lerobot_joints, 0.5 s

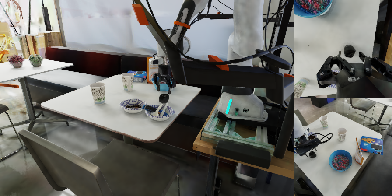R joints 18 3 -17 -160 1 163 -84, 376 -2 64, 0 -1 -100, -99 14 0, 74. Camera -62 979 464, 46 -81 -38, -87 -49 0
{"j1.pos": 17.5, "j2.pos": 2.6, "j3.pos": -17.2, "j4.pos": -159.9, "j5.pos": 1.4, "j6.pos": 162.8, "j7.pos": -83.8, "grip.pos": 84}

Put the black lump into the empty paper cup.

{"j1.pos": 17.1, "j2.pos": 6.8, "j3.pos": -14.9, "j4.pos": -159.6, "j5.pos": 8.1, "j6.pos": 166.6, "j7.pos": -88.0, "grip.pos": 84}
